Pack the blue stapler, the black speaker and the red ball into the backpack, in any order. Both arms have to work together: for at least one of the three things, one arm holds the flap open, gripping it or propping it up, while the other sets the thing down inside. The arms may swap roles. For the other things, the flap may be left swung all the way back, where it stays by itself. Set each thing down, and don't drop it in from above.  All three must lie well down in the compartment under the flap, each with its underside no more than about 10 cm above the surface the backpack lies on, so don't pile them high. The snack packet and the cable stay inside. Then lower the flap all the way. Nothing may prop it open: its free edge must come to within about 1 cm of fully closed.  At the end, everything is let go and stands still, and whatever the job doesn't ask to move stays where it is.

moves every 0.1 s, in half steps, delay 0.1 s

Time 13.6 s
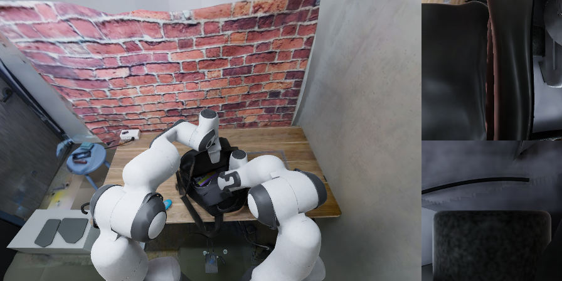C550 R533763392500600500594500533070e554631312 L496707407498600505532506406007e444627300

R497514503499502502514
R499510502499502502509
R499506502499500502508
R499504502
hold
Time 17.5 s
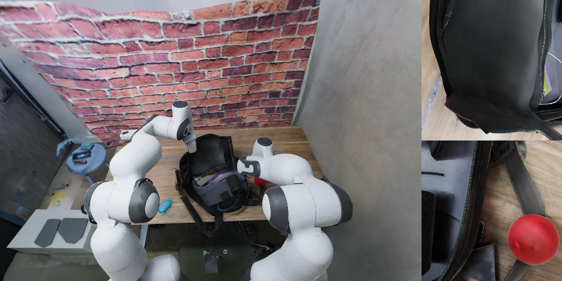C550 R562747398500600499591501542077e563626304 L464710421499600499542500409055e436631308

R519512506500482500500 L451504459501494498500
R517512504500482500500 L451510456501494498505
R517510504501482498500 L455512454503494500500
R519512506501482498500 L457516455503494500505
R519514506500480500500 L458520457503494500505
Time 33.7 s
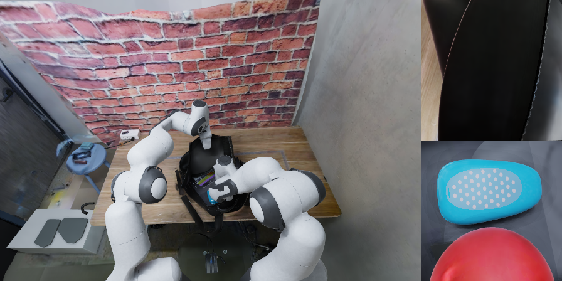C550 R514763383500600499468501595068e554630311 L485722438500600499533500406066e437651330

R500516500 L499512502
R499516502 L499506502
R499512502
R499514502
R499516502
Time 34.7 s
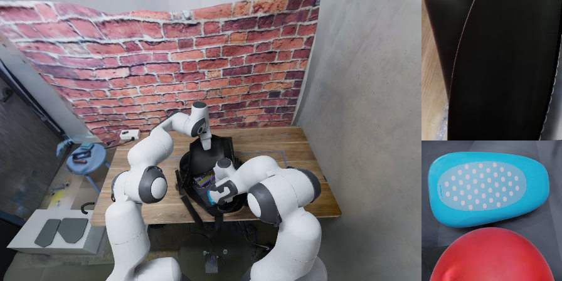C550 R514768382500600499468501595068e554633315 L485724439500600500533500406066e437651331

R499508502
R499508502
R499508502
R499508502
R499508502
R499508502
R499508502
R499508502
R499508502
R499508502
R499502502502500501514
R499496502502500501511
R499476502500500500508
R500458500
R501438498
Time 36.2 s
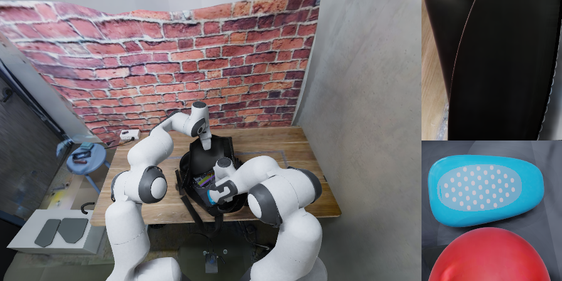C550 R514765383500600499467501595077e554632313 L485724439500600500533500406066e437651331

R500434497
R513436500
R525440505
R545458512 L505488491500500500495
R555474515 L508476481500500500495
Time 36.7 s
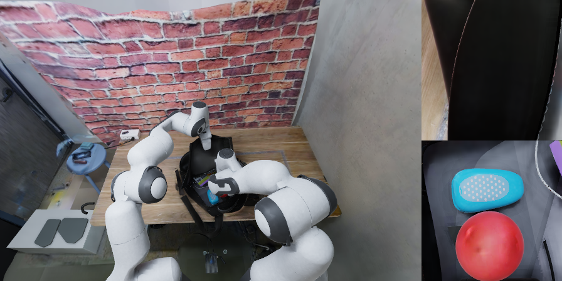C550 R518749384501600499468501595077e556626301 L485723438500600500533500406064e437650330

R564486517 L510464467500500500495
R565488519 L508464462
R561490518 L512464455500500500495
R561490518 L516460450500500500495
R563490519 L519460443500500500495
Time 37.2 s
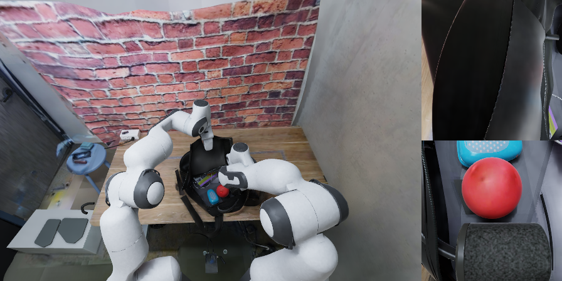C550 R534745389500600499468501595077e560624298 L488714430499600500533500406052e437643323

R564488520 L519466440500500500495
R561488520 L518474439498500499495
R560488519 L519478437501500498495
R561488520 L520488436507500501495
R564490520 L522496434515500504495
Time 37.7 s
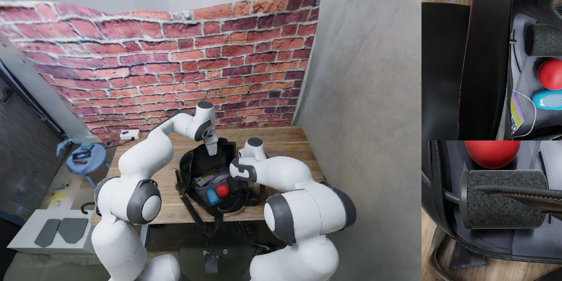C550 R551742395501600499468501595077e563624299 L494706415499600500532500405041e439633309

R563490522 L519506440523500507495
R561492520 L514508449532500509495
R560492522 L511512449535500511495
R560492522 L514516446535500511495
R562492523 L518520442535500511500
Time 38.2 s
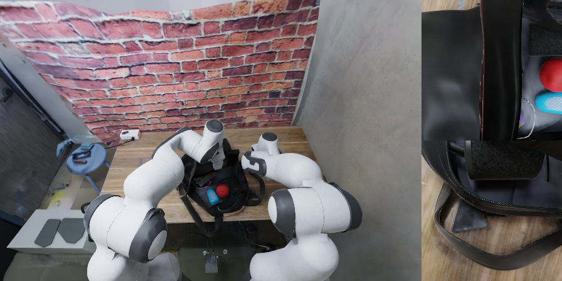C550 R568739400501600499468501595077e566625300 L499706400491597524531526408024e448623288

R563492522 L517522443538502511500
R554492520 L518526442538504511500
R544494516 L519528443536506510500
R521498510 L517532446536506510500
R505500504 L516532450536506510500e549516436
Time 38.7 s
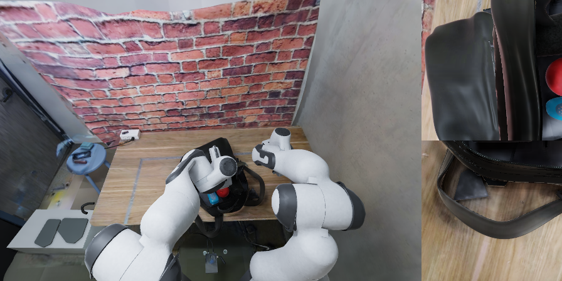C550 R582737404500600499468501595077e569626303 L504712385483582554523557421025e461623266

R496502502 L516538453532508509500e559524440
L516540456529508506500
L512544461519506503507
L512550458507506501507
L515552460498508499510
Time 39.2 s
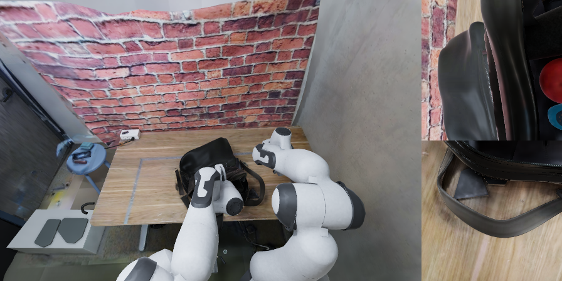C550 R582737405500600499467501595077e570626303 L509723373483566573514575435028e476630250

L513552469498508499506
L510558472501506498510
L510562472503506500507
L508564478502504501511
L506566484500502500508
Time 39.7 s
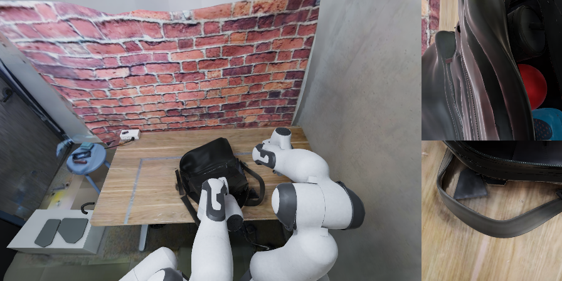C550 R582737405500600499467501595077e570626303 L512738364487567573510574434041e487639246

L505566491498500499512
L504566495500500497508
L502556501501500498509
L503546503501502498505
L500536506500500500507
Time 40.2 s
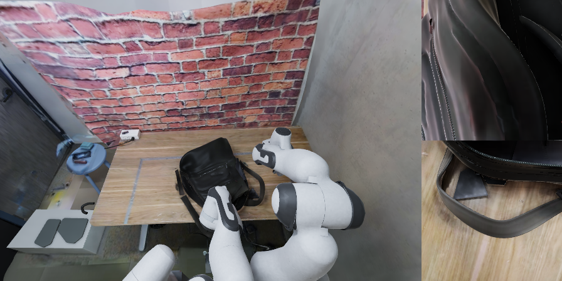C550 R582737405500600499468501595077e570626303 L513754361488567573510574434054e502653244

L499536504500500500505
L506518487500500500505
L513504466
L507476448498500499507
L494460445497498497507
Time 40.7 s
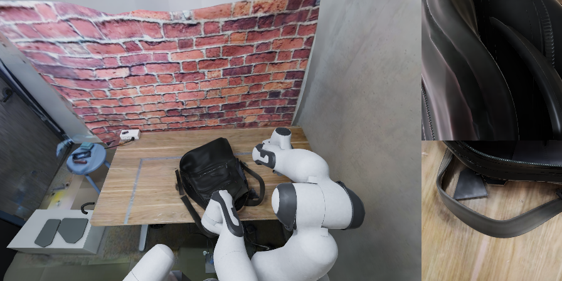C550 R582737405500600499468501595077e570626303 L515759356488567573510574434060e502656242

L477452459494500498511
L473456477494500500509
L475464486496500499506
L486482491
L488486490497500500505
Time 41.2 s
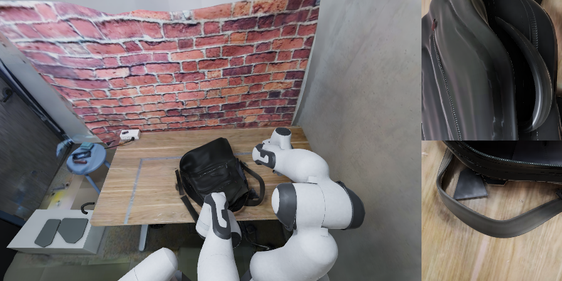C550 R582737405500600499468501595077e570626303 L511750350489570571511572431069e490643238

L488484492499500502505
L489484491
L491488492
L492490494497500500500e476482506
L492488494497500500505e469476508
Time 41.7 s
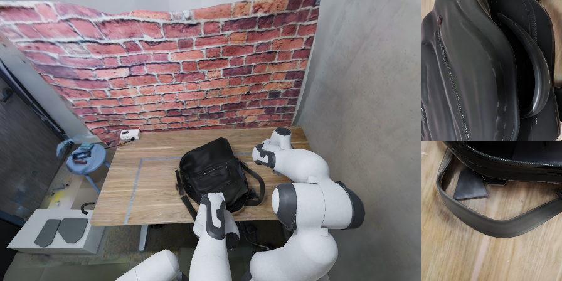C550 R582737405500600499468501595077e570626303 L508747348488570570511571430071e484639238

L491488492496500499505
L491488495498500499506
L491488492
L494494495
L497498497
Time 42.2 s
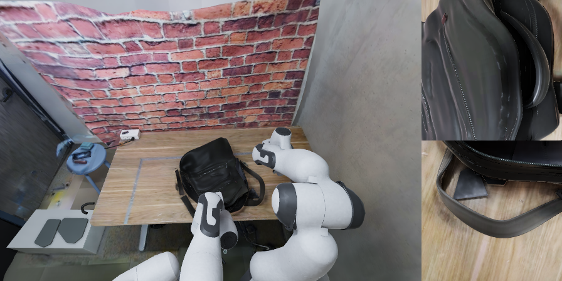C550 R582737405500600499468501595077e570626303 L507744347489571569511570429075e478635238

hold
hold
hold
hold
hold
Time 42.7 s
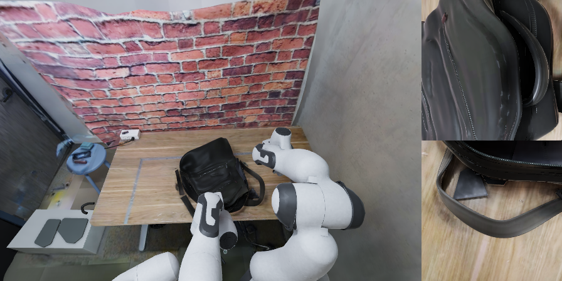C550 R582737405500600499468501595077e570626303 L506744347489572569511570429075e478635238

hold
hold
hold
hold
hold
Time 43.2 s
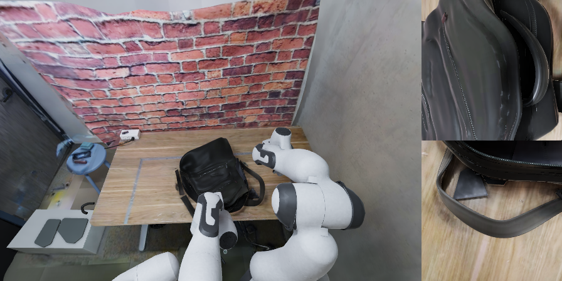C550 R582737405500600499468501595077e570626303 L506744347489572569511570429075e478635238

hold
hold
hold
hold
hold
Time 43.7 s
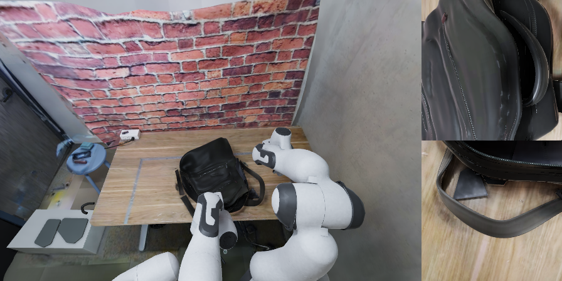C550 R582737405500600499468501595077e570626303 L506744347489572569511570429075e478635238

done
